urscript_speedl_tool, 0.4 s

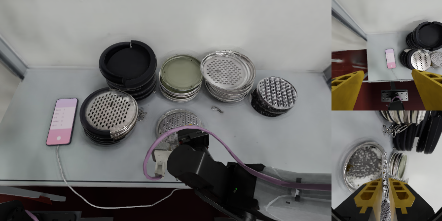R 53 465 193, -22 51 83, -14 -86 49, 11. L -349 218 241, 1 88 47, 100 1 -4, 94. Camera 541, 1 87 49, 100 -1 0

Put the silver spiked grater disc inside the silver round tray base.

speedl(in_tool([0.000, -0.001, 0.001, 0.00, 0.00, 0.00]), a=5) # right
rq_move(255) # right
speedl(in_tool([0.000, 0.000, 0.000, 0.00, 0.00, 0.00]), a=5) # left
rq_move(0) # left
